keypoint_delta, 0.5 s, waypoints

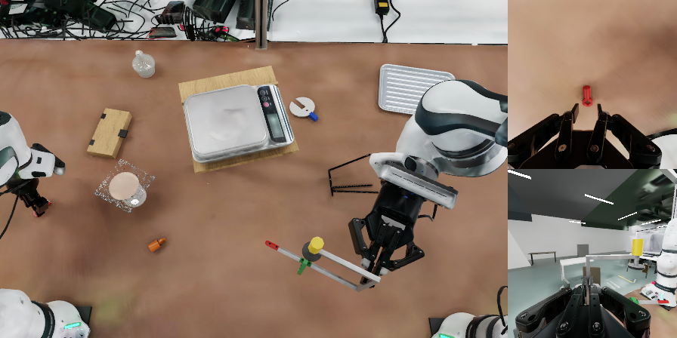R 184 614 83, -47 0 -88, -88 1 47, 8. L -640 982 331, -20 94 -26, 82 1 -57, 43. Camera 1023, -1 91 42, 100 1 0

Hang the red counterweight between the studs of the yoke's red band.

R501500500492500504506500497 L493522497498499500505500494
